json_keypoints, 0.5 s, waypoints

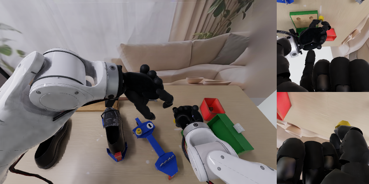R 442 -184 151, 31 25 -92, -92 30 -23, 6, tips -2 -143 196, 14 -153 193, -4 -124 119, -5 -129 104, 21 -117 96. L 360 -63 340, -34 -38 -86, 66 -75 7, 39, tips -24 134 205, 0 175 196, -4 128 108, 4 136 94, 15 128 80. Camera 161 -10 622, 70 1 -72, 0 -100 -1
{"right": {"points": [404.9, -213.9, 260.7, 454.4, -187.5, 153.9, 430.3, -179.6, 147.8], "thumb": [-1.7, -142.9, 195.6], "index": [13.5, -152.7, 193.4], "middle": [-3.9, -123.5, 119.5], "ring": [-4.8, -129.0, 103.9], "little": [20.6, -117.4, 96.4]}, "left": {"points": [400.0, -17.6, 443.1, 379.3, -85.4, 341.9, 340.1, -41.3, 337.7], "thumb": [-23.8, 133.6, 204.7], "index": [-0.4, 175.5, 196.3], "middle": [-3.9, 127.5, 107.7], "ring": [4.4, 136.1, 94.1], "little": [14.7, 128.0, 80.0]}}

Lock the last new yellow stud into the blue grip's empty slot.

{"right": {"points": [405.0, -139.2, 301.0, 479.3, -75.0, 231.3, 462.8, -69.9, 221.3], "thumb": [-1.8, -142.8, 195.7], "index": [13.4, -152.9, 193.5], "middle": [-3.8, -123.5, 119.6], "ring": [-4.7, -128.9, 104.0]}, "left": {"points": [481.7, 81.5, 454.7, 446.6, -14.8, 384.8, 398.7, 25.9, 381.2], "thumb": [-23.6, 133.6, 204.7], "index": [-0.3, 175.3, 196.3], "little": [14.8, 128.0, 80.1]}}
